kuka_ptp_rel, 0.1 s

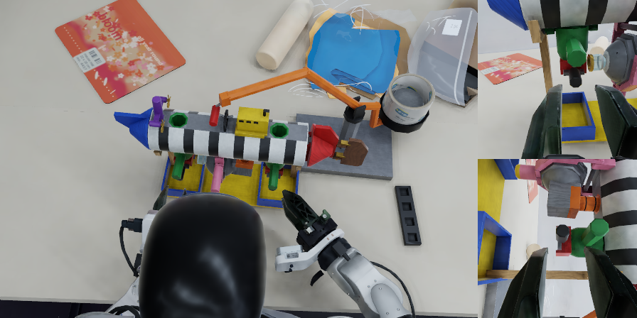R joints 2 -44 10 -20 -53 -18 -9, 274 -99 111, 78 63 0, 0 -1 100, 27. L joints 1 34 -32 -37 -13 5 36, 277 88 120, 99 -12 4, -12 -99 -5, 25. Camera -101 -28 893, 50 1 -87, 3 -100 0

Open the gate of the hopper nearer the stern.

R: PTP_REL {A1 -0.15, A2 -0.01, A3 0.06, A4 0.12, A5 0.02, A6 0.02, A7 0.01}
R: GRIP(25.9)
L: PTP_REL {A1 -0.30, A2 -0.65, A3 0.24, A4 -0.10, A5 -0.88, A6 0.95, A7 0.30}
L: GRIP(25.8)
